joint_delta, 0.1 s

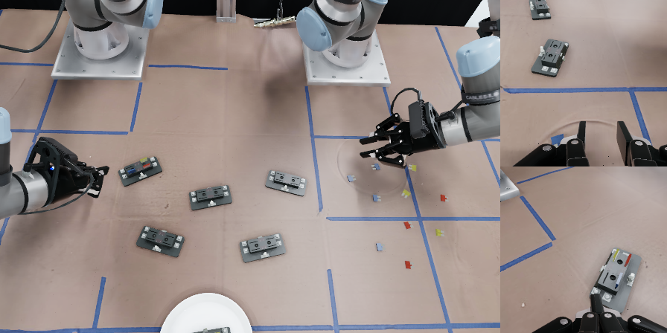R joints 77 -59 95 -82 -75 -165, 462 -274 59, -60 42 -68, 57 82 0, 0. L joints -53 -103 -122 -86 61 142, 398 346 78, -15 -73 -66, -99 10 12, 32. Camera 871 14 798, -50 6 -86, 2 100 6

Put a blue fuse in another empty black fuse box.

R500500500500500500501 L531512480495489519499
